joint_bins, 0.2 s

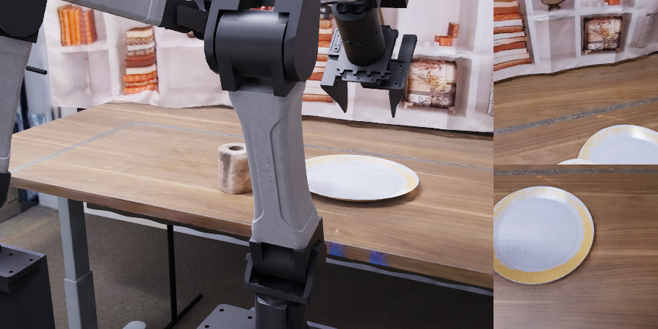R joints -1 73 71 -42 0 -1, 333 -258 223, 72 -2 -70, -2 -100 1, 74. L joints -33 107 89 -2 -17 -6, 493 -17 237, 92 -25 -32, -26 -97 1, 48. Camera -590 -483 460, 85 40 -33, 42 -91 0

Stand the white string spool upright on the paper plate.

128 128 128 128 128 128 254 123 149 158 118 124 126 13
